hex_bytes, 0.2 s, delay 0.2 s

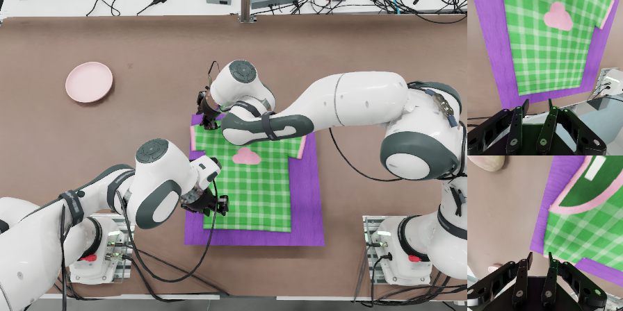R -134 914 445, -41 91 8, 27 21 -94, 41. L -69 846 102, 30 93 -22, 95 -31 -1, 49. Camera 1042, -2 95 32, 100 2 0

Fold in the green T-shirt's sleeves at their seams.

7C27E07067F78077E38BA7F281E7A0800800800742
